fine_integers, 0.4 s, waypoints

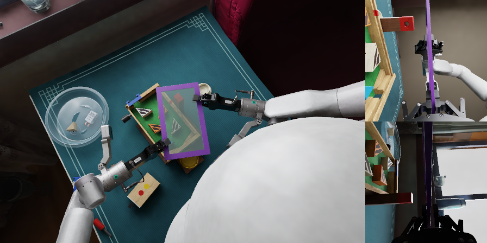R 334 -122 175, 66 75 0, 0 0 100, 10. L 265 28 172, 4 -100 0, 0 0 100, 5. Camera 124 56 916, 22 -14 -97, -52 -86 0
33447,-12246,17504,6763,18011,18065,1034,26488,2758,17240,15702,333,272,490

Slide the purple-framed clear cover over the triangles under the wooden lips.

33473,-12342,17462,6812,18057,17979,3231,26505,2790,17278,15690,331,282,0
